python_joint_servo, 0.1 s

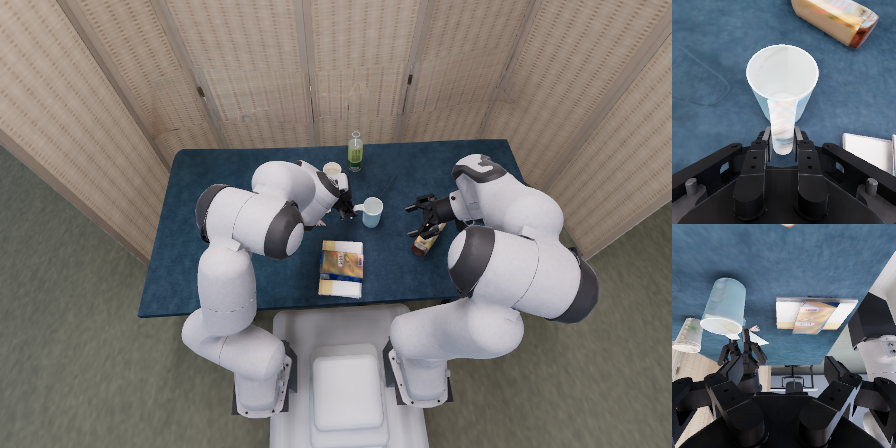R joints 4 -10 -29 -149 47 110 -4, 377 -248 206, 6 78 -62, -100 8 0, 85. L joints -26 23 -2 -124 -67 148 73, 506 -78 87, 2 -58 -82, -100 -5 0, 21. Camera -169 -1 1174, 50 -1 -87, -5 -100 -2
right.servo_j([0.064, -0.173, -0.513, -2.605, 0.812, 1.927, -0.065])
right.gripper.move(0.085)
left.servo_j([-0.452, 0.399, -0.031, -2.165, -1.161, 2.582, 1.272])
left.gripper.move(0.021)

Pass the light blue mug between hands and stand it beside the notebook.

left.servo_j([-0.457, 0.380, -0.026, -2.174, -1.151, 2.577, 1.258])
left.gripper.move(0.000)
